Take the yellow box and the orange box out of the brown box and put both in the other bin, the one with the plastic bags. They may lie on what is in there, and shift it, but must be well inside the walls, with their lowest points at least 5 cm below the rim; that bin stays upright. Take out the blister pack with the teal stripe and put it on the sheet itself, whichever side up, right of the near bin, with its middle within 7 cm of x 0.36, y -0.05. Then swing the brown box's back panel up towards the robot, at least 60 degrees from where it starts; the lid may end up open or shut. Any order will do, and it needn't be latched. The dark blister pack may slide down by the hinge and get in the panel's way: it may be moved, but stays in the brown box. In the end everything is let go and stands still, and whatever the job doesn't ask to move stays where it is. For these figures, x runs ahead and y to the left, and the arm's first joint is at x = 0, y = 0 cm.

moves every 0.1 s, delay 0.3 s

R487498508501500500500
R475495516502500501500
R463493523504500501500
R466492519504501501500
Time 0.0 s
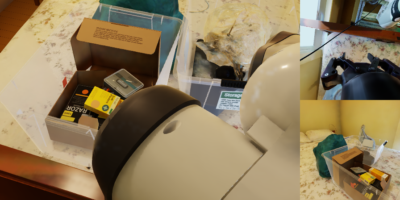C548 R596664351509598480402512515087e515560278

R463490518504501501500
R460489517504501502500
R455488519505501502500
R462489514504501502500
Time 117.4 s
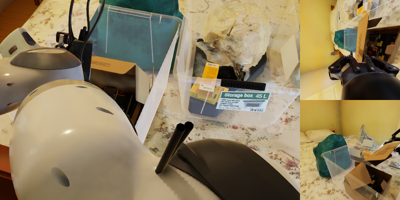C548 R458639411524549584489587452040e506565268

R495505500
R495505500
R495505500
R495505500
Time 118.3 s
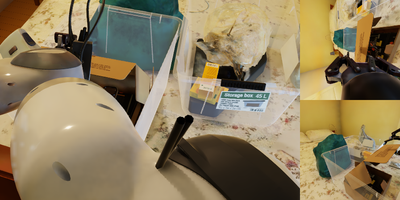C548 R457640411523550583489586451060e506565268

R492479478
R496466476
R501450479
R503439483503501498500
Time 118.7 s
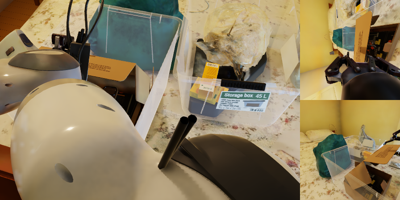C548 R455640409521552583487586450060e507565268

R506451489502501498500
R507468493
R508486496
R508495497
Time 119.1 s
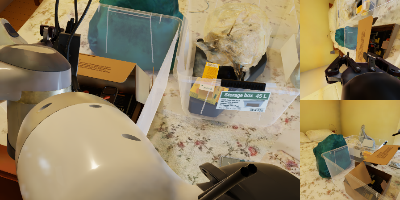C548 R452628404521552583487586450060e513567263

R508497498
R507497498
R507497498
R507497498
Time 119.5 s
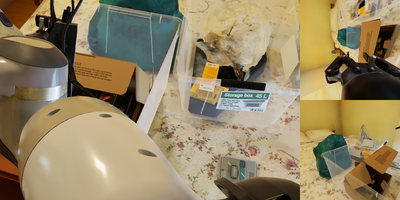C548 R453623403521551584487586451060e515568260

R507497498
R507497498
R506497498
R504497498
R503498498
R502499498
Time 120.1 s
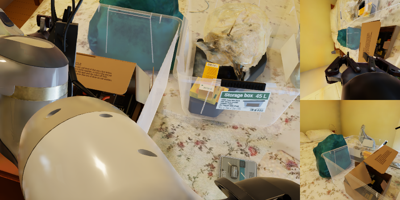C548 R453623403522551583487586451060e515568260

hold
hold
R501502499
R501502499
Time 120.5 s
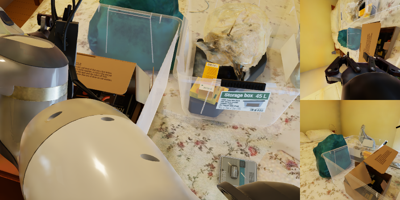C548 R454622402522551583488586451060e516568260

R501502499
hold
hold
hold
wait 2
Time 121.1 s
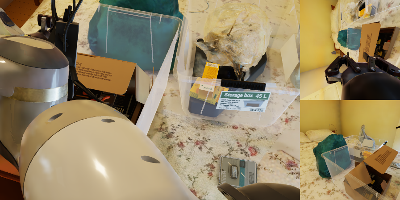C548 R454622402522551583488586451060e516568259

hold
hold
hold
hold
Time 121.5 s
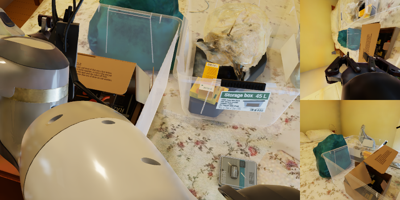C548 R455622402523550583488586451060e516568259

hold
hold
hold
hold
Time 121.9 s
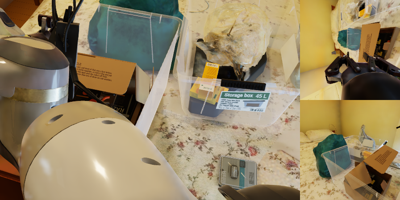C548 R455622402523551583488586451060e516568259

hold
hold
hold
hold
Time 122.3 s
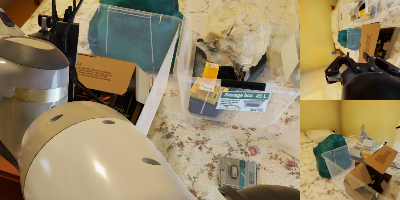C548 R455622402523551583488586451060e516568259

done
